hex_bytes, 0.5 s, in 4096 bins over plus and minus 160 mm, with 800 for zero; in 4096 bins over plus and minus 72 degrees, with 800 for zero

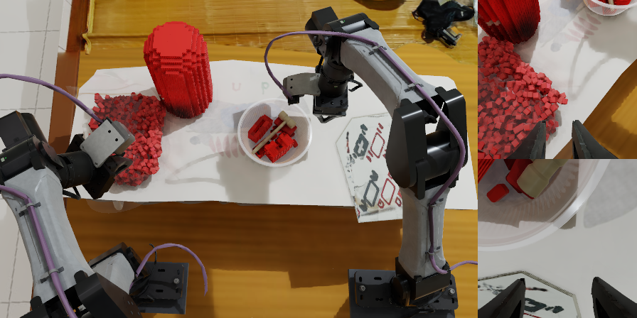R 180 862 418, 0 100 -10, 7 10 99, 47. L -228 760 266, 48 77 42, 67 -1 -75, 19. Camera 933, -1 94 33, 100 1 0

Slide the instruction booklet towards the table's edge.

65C8D388E7F4805A1A54D800800800800800800CAE
